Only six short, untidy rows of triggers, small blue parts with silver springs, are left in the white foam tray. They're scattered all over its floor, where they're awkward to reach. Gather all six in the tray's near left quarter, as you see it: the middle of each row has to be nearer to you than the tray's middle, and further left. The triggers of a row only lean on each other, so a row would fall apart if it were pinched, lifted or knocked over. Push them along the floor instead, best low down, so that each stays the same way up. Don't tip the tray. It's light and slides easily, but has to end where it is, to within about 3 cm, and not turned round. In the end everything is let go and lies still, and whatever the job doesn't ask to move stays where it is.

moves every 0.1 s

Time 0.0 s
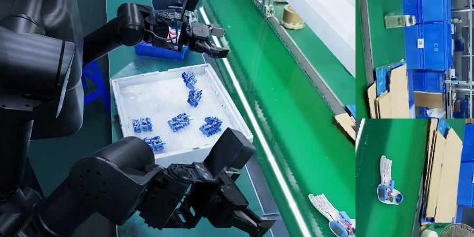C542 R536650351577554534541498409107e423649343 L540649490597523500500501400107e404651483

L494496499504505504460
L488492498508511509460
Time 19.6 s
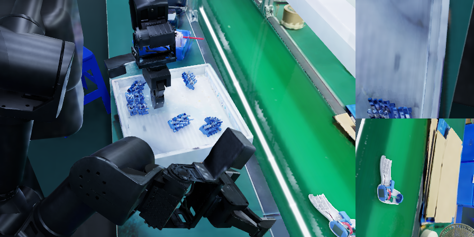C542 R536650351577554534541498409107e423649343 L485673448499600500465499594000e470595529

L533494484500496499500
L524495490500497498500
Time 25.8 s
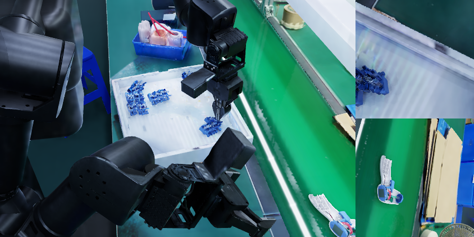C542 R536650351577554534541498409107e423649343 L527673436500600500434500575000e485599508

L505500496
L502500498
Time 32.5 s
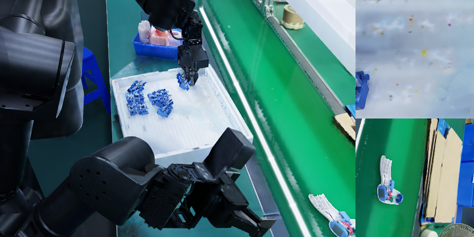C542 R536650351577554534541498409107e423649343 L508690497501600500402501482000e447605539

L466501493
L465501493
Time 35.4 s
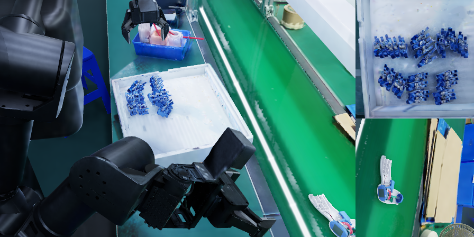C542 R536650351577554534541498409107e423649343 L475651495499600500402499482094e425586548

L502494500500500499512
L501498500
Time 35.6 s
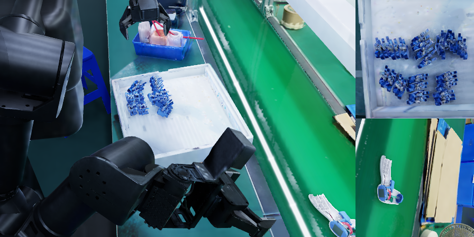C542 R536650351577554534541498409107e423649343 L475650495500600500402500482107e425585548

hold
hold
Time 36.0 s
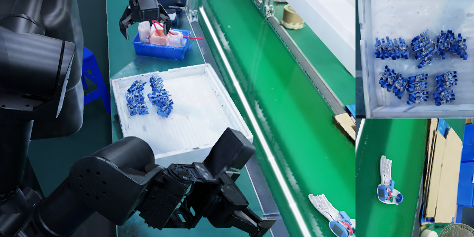C542 R536650351577554534541498409107e423649343 L475650495500600500402500482107e425585548

hold
hold
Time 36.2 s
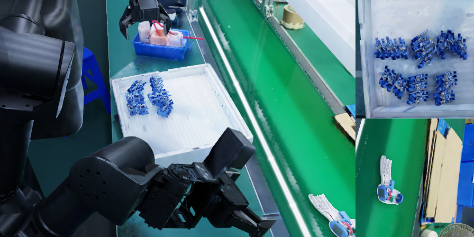C542 R536650351577554534541498409107e423649343 L475650495500600500402500482107e425585548

hold
hold
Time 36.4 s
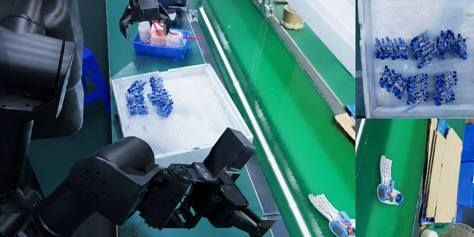C542 R536650351577554534541498409107e423649343 L475650495500600500402500482107e425585548

hold
hold
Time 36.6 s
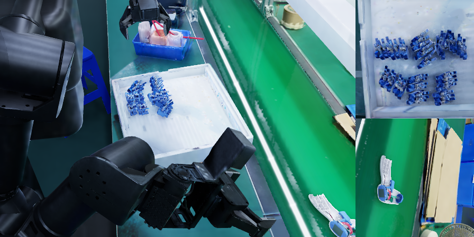C542 R536650351577554534541498409107e423649343 L475650495500600500402500482107e425585548

hold
hold
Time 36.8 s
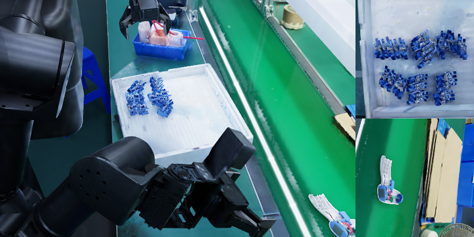C542 R536650351577554534541498409107e423649343 L475650495500600500402500482107e425585548

done
